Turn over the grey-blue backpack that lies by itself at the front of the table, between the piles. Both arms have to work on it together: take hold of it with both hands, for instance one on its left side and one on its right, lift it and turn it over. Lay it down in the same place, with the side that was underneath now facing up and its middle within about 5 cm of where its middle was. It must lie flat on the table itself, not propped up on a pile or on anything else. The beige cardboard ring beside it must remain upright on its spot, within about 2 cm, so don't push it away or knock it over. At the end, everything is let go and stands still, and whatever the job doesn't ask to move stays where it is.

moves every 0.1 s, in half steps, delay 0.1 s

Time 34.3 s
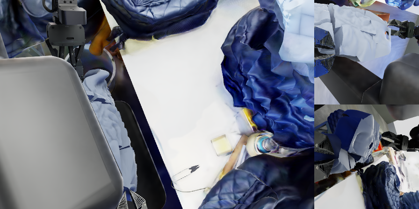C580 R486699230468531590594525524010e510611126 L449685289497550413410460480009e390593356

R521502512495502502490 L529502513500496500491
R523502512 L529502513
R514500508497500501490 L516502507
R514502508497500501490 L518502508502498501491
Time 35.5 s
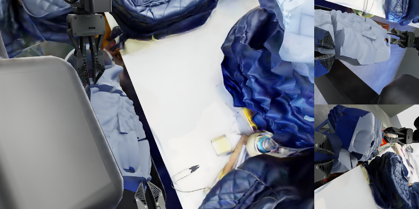C580 R496701236470538587593533517010e512610127 L462688296502551414413458473009e397597361

R523502512495502502490 L528504515
R521502512495502502490 L527504514502496501491
R514500508 L518502508
R514500508497502503490 L518502508500498500491
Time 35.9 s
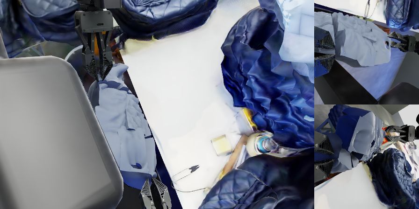C580 R499702237471540587592535515010e512610127 L466688298504552415414458471009e400598363

R516504509494502504490 L524502511499496502491
R520502513495502502490 L527504514502496501491
R520502513495502502490 L527504514502496501491
R520502513494502504490 L528504515502496501491
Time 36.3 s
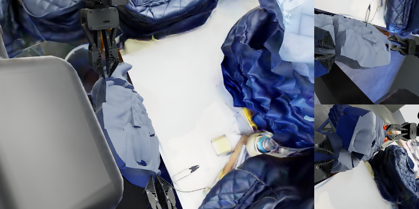C580 R502703239471543585592539512010e513610127 L471690301506552415416457468009e403598364

R514500508 L518502508
R514498508497502501490 L518500508502496501491
R516502509495504502490 L524502511501496503491
R519502511494504504490 L529502513504496502491
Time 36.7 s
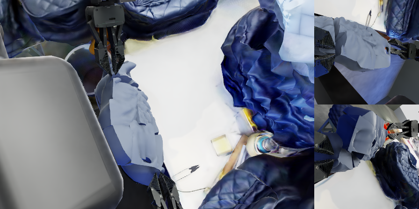C580 R504703240471546584591541509010e514610128 L475690303507553416417456465010e405599365

R521502512494504504490 L529504513504496502491
R521502512495502502490 L529502513502496501491
R514500508 L518500508
R514500508495502502490 L518500508502498501491
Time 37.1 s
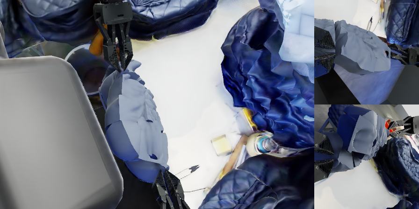C580 R507704242471549583590544505010e515611129 L480692306509555417419456461010e409599367

R516502509494504504490 L524502511504496502491
R521500512495504502490 L529502513504496502491
R521502512494504504490 L529502513504496502491
R523502512494504504490 L529504513504496502491
